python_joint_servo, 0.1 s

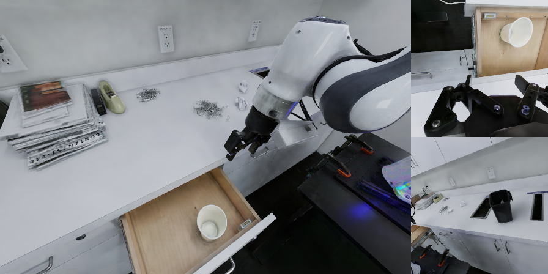R joints 50 17 2 -133 11 162 46, 452 -350 72, 20 -6 -98, 98 -8 20, 88. Camera 731 -171 448, -44 -56 -70, -82 57 6
arm.servo_j([0.876, 0.299, 0.035, -2.328, 0.189, 2.832, 0.797])
arm.gripper.move(0.088)

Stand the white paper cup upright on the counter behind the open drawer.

arm.servo_j([1.026, 0.468, 0.057, -2.236, 0.266, 2.969, 0.956])
